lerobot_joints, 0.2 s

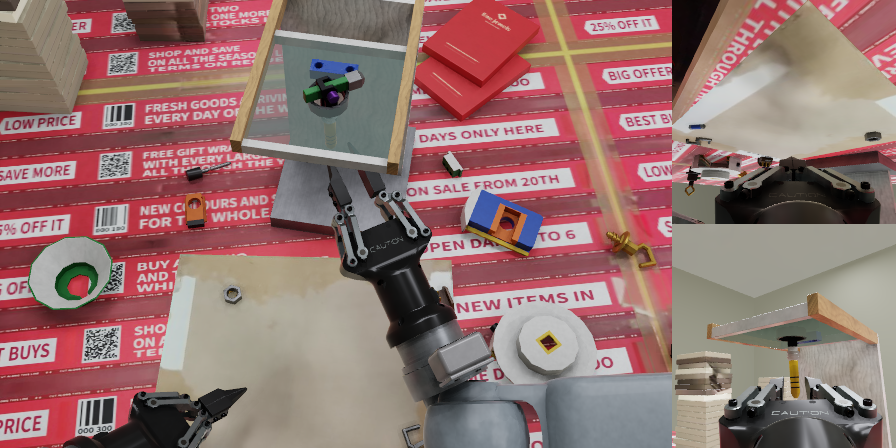R joints 9 44 -75 118 44 28 66, 550 -28 252, 91 31 28, 33 -95 -2, 24. L joints -17 -7 82 -126 117 -1 -7, 387 100 61, 49 -73 -48, 82 57 -2, 0. Camera 126 24 840, 51 -6 -86, -11 -99 0
{"right_j1.pos": 8.9, "right_j2.pos": 44.2, "right_j3.pos": -75.2, "right_j4.pos": 117.6, "right_j5.pos": 43.8, "right_j6.pos": 27.6, "right_j7.pos": 66.1, "right_grip.pos": 24, "left_j1.pos": -17.2, "left_j2.pos": -6.6, "left_j3.pos": 82.0, "left_j4.pos": -126.2, "left_j5.pos": 116.6, "left_j6.pos": -1.2, "left_j7.pos": -6.8, "left_grip.pos": 0}

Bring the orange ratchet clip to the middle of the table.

{"right_j1.pos": 7.5, "right_j2.pos": 42.8, "right_j3.pos": -76.3, "right_j4.pos": 119.8, "right_j5.pos": 41.5, "right_j6.pos": 27.6, "right_j7.pos": 67.5, "right_grip.pos": 24, "left_j1.pos": -17.2, "left_j2.pos": -6.6, "left_j3.pos": 82.0, "left_j4.pos": -126.2, "left_j5.pos": 116.6, "left_j6.pos": -1.2, "left_j7.pos": -6.8, "left_grip.pos": 0}
